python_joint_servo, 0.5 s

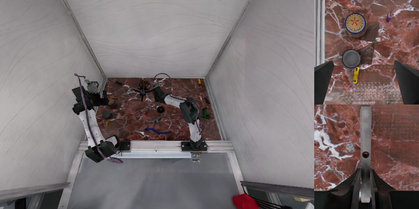R joints 38 119 83 -11 16 14, 431 -11 58, 68 19 -71, 31 -95 4, 14. L joints 29 61 72 -53 22 19, 265 395 275, 78 0 -62, 0 -100 1, 89. Camera -178 4 964, 51 -1 -86, 0 -100 1
right.servo_j([0.668, 2.076, 1.446, -0.197, 0.283, 0.240])
right.gripper.move(0.014)
left.servo_j([0.498, 1.073, 1.258, -0.927, 0.391, 0.327])
left.gripper.move(0.089)

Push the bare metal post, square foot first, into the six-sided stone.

right.servo_j([0.874, 2.071, 1.224, 0.577, 0.546, 0.136])
right.gripper.move(0.000)
